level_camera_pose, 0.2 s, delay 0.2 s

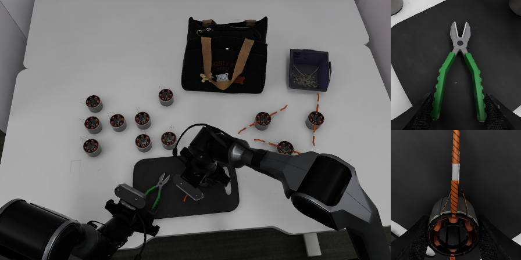R 11 863 284, -1 100 1, -79 -1 61, 46. L -143 870 204, 32 76 57, 87 0 -49, 49. Camera 897, -1 90 44, 100 1 0
R503716321499600501421499561046 L464718301532576557587500451049

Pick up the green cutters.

R503716321499600501421499561000 L471704299534581549583499444046
